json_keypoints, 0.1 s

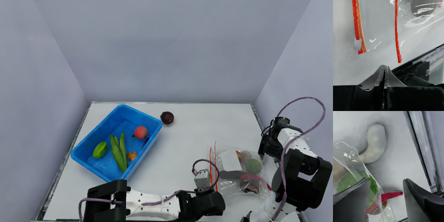R 311 -490 82, 17 -29 -94, -44 -88 19, 49. L 110 -205 75, 48 -59 -65, -11 -77 62, 3. Camera -81 -7 864, 66 2 -75, 2 -100 -1
{"right": {"points": [290.7, -454.7, 194.9, 326.0, -459.2, 75.2, 295.6, -520.2, 88.7]}, "left": {"points": [51.7, -134.0, 152.5, 108.3, -213.7, 81.9, 110.8, -195.7, 67.5]}}

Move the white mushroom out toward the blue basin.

{"right": {"points": [286.1, -469.0, 191.9, 336.4, -458.5, 78.0, 307.5, -521.7, 80.6]}, "left": {"points": [51.7, -134.0, 152.5, 108.3, -213.7, 82.0, 110.9, -195.6, 67.4]}}
